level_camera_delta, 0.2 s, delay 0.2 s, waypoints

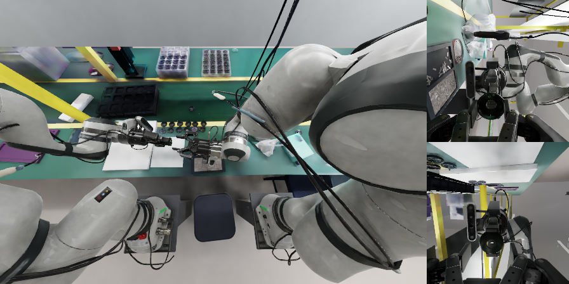R -180 540 235, -99 0 16, -16 -1 -99, 62. L -218 540 240, 99 0 -15, 0 -100 0, 43. Camera 718, 1 91 41, 100 -1 0

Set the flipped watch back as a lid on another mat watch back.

R475499504501500499494 L500500499500500500482
